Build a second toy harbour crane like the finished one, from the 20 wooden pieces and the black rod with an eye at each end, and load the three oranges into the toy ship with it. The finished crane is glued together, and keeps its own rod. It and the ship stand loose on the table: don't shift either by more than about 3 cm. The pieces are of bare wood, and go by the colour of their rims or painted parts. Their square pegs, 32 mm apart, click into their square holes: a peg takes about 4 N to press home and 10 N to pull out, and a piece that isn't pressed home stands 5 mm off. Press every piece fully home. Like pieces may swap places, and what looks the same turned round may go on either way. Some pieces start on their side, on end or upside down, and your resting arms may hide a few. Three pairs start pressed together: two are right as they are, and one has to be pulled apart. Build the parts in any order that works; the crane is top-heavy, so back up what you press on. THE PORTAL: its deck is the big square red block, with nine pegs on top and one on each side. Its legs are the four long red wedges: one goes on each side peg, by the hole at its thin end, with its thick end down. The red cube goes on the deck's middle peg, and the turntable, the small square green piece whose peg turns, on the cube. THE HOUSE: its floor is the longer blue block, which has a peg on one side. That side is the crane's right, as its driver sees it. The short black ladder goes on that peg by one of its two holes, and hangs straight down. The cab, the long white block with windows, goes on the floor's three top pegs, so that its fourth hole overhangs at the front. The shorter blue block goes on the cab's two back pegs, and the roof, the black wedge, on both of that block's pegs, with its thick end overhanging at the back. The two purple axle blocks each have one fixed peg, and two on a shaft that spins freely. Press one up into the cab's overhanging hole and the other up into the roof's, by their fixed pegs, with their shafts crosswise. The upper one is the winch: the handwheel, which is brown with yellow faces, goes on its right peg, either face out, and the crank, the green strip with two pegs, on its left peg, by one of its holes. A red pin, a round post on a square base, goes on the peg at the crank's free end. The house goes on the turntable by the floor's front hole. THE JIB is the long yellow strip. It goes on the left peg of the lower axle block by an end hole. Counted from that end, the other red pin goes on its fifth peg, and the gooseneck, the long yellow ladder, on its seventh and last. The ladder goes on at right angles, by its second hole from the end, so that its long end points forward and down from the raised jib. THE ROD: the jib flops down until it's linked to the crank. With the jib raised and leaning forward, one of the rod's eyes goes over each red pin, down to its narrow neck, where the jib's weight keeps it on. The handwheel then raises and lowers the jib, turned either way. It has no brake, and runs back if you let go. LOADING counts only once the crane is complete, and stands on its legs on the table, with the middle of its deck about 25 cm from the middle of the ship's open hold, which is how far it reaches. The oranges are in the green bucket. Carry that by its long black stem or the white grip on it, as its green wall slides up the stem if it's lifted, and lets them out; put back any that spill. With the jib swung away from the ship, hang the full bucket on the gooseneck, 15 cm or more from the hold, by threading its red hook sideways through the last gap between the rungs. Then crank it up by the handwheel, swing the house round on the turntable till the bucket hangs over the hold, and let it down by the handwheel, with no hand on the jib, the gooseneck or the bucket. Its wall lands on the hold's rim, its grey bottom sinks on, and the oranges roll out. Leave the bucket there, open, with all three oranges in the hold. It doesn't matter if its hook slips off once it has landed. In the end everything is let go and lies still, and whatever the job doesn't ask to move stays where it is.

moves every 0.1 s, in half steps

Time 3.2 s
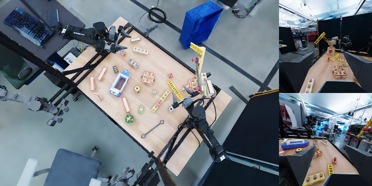C576 R558729309450496587586483549080 L478711385595493470470502405080

R491508495494496499478
R483514493490492500478
R467530483478484500487
R455542475467478499500
R449540462462470488500
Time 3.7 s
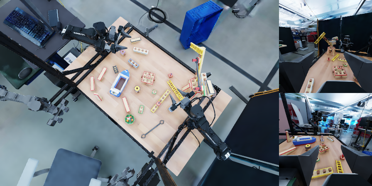C576 R551734305440511579579492561059 L478711385595493470470502405080

R448532454462466480500
R450514451461462470500
R452498455460462464500
R465490485460476464500
R476492512462488464500
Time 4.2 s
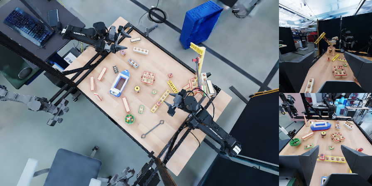C576 R540735297430551550558499581059 L478711385595493470470502405080

R490504552464508467500
R498512577467520471500
R510528602469530473500
R519538615471536472500
R531552619472538474500
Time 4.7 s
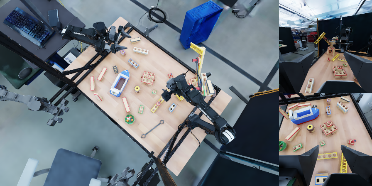C576 R542742320457580543574504567059 L478711385595493470470502405080

R539560617472536476500
R550572609472536478500
R555580603474534478500
R561584589476532480500
R563582579477530483500
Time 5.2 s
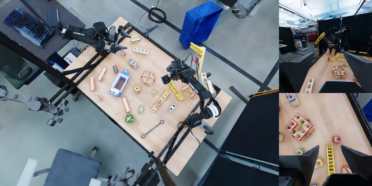C576 R555761345484594531591502542059 L478711385595493470470502405080

R549564553482522489500
R536546533489514492500
R514522514495506495500
R507508505
hold
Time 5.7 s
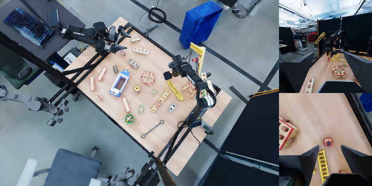C576 R561768351491596526594499534059 L478711385595493470470502405080

hold
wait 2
R498512500500500500491
R498522500498500500491
R497540505498500500494
R495550507
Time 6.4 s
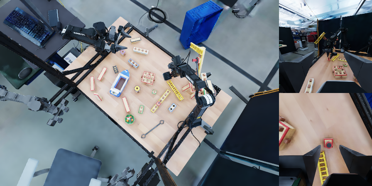C576 R560774352492596525594499534050 L478711385595493470470502405080

R497550509
R497542509
R497528507
R498518502
R500508502
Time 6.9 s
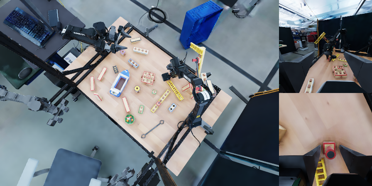C576 R560781353492596525594499534050 L478711385595493470470502405080

hold
hold
hold
hold
R502500500500500500460
R500500500500500500460
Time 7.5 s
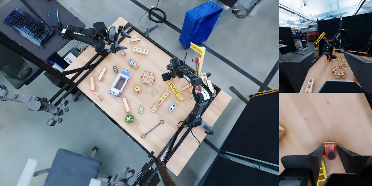C576 R560782353492596525594499534034 L478711385595493470470502405080

R500500500500500500464
R500500500500500500470
R500500500500500500470
R500500498500500500470
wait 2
R500498500
R500496500
R498480500500498500490
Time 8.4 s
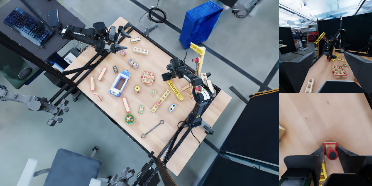C576 R560781353492597525594500533031 L478711385595493470470502405080

R496466499
R474454492500478498490
R454452481497460494490
R430456469495438493490
R416462459495426493490
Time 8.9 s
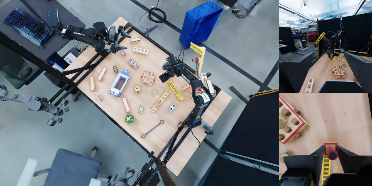C576 R549771349488597519579498561031 L478711385595493470470502405080

R413466449497420494490
R414468445497418494490
R419470440497418494490
R423472436497418496490
R426482431498418498490
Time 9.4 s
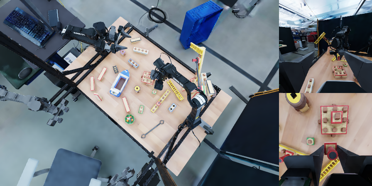C576 R528763335483598505520498598031 L478711385595493470470502405080

R428486429498418498490
R433494424498418498490
R437502423498418500490
R442512418496418503490
R444514416496418503490
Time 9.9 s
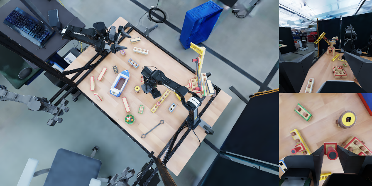C576 R512763315484598490451501587031 L478711385595493470470502405080

R447518413497418505490
R451520413497420505490
R460524413495422507490
R466522414495424507490
R477518435497444505490
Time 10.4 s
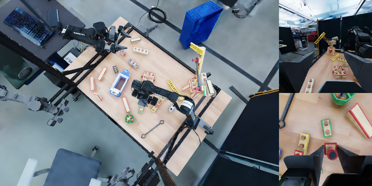C576 R501769294490597477407500537031 L478711385595493470470502405080

R487512458496464503490
R493504481498484502490
R499502494
hold
hold
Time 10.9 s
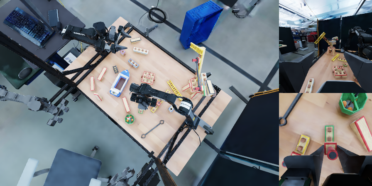C576 R500770290492596475404499527031 L478711385595493470470502405080

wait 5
R497500494
R494504489
R493510479
R492514473
R493514479
R496512486
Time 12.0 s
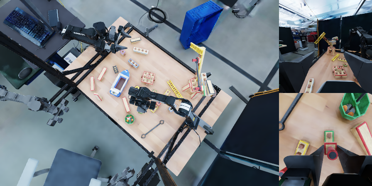C576 R499772285492596475404499527031 L478711385595493470470502405080

R497512494
R500512498
R500510500
R500510500
R502508500
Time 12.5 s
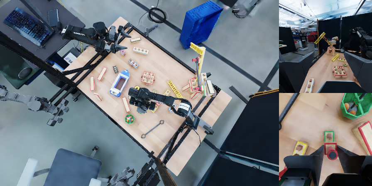C576 R498775285492596475404499527031 L478711385595493470470502405080

R500506500
R500504500
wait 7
R500502500
R502500500
hold
hold
hold
R502504500
R500504500
hold
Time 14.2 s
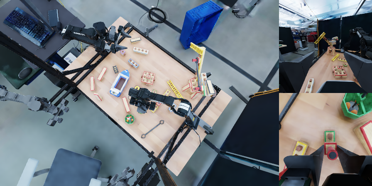C576 R499775285492596475404499527031 L478711385595493470470502405080

R496500501
R496500501
R498500498
R499500496
R502502498
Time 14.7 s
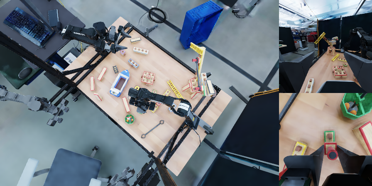C576 R498775285492596475404499527031 L478711385595493470470502405080

R506502499
R505500503
R503500506
R497500505
R494502503
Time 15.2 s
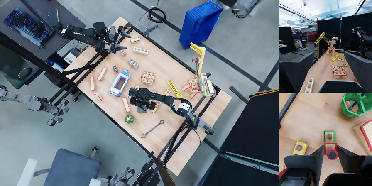C576 R498776285492596475404499527031 L478711385595493470470502405080

R494502501
R495502497
R499500494
hold
R504498499
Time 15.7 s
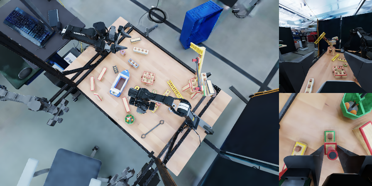C576 R498776285492596475404499527031 L478711385595493470470502405080

R504498501
hold
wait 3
R500502500
R500504500
R502510500
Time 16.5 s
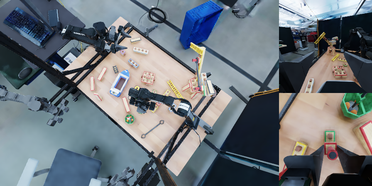C576 R498776285492596475404499527031 L478711385595493470470502405080

R502512500
R502512500498498500490
R502514500498498502490
R500510500
R502508500501500504490
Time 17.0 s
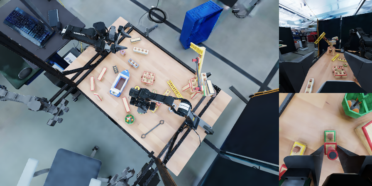C576 R499777285490596474404497526031 L478711385595493470470502405080

R502506498
R502506500496500501490
R502506500493500495490
R502504500495500493490
R502504500499498492490
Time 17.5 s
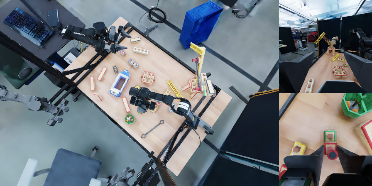C576 R498777285491595472404499527031 L478711385595493470470502405080

R500504498503498491490
R502506498505500493490
R500506498508500497490
R502506500506500501490
R502506498505500503490
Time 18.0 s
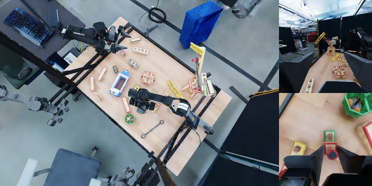C576 R498777285493597476404499526031 L478711385595493470470502405080

R502506498
R502506498498500502490
R502504500496500501490
R502504500494498499490
R500504498
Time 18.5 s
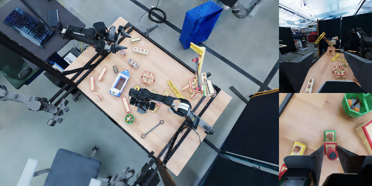C576 R498777285491596475404498527031 L478711385595493470470502405080

R502504498
R502506498
R502506498
R502506498
R502506498
R502506498
R502506498
R502504498 L507492495503502504478
R500500498 L514484488507504505478
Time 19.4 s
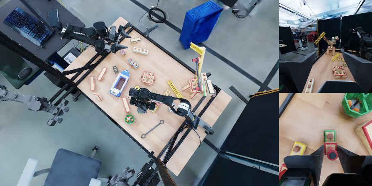C576 R498777285491596474404499526031 L479710384595495469470502405066

L534468474512510510486
L551462463517514516500
L570462454519516517500
L583470450519518519500
L595482448519518519500
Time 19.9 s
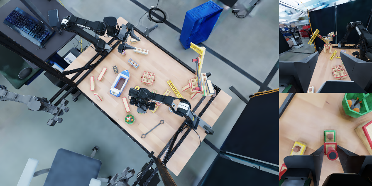C576 R498777285492596474404499526031 L495703374590515458457511411058

L603494445519520519500
L606510442517520518500
L612524441515520518500
L612544441515520518500
L610552442513520518500
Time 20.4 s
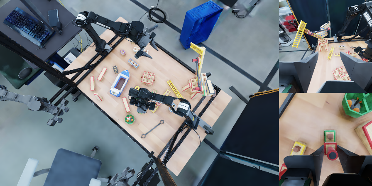C576 R498777285492596474404499526031 L523709360577536447440514421058

L604568445513520518500
L599578448511520516500
L589592451510518515500
L583596452508518513500
L574606456506518513500
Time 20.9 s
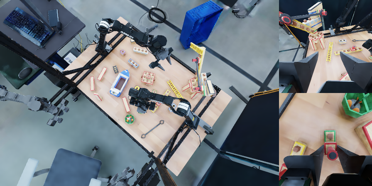C576 R498777285492596474404499526031 L545732347562550439426511434058

L568612459506518513500
L559618462506516513500
L551622465506516513500
L537622468504516514500
L530618473502514512500
